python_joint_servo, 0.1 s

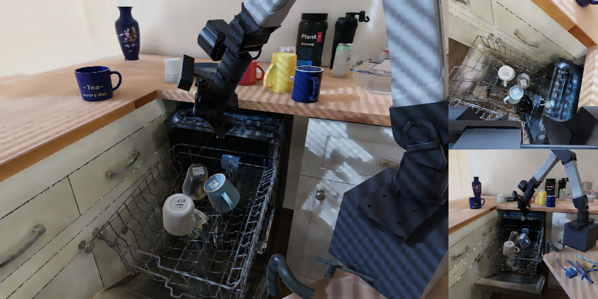R joints 13 112 64 -11 -3 -49, 421 70 -6, 48 16 -86, 79 -50 35, 74. Camera -104 424 261, 72 -50 -47, -57 -82 0
arm.servo_j([0.219, 1.956, 1.109, -0.189, -0.056, -0.849])
arm.gripper.move(0.074)

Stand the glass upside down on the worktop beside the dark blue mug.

arm.servo_j([0.293, 2.215, 1.384, -0.277, -0.082, -1.024])
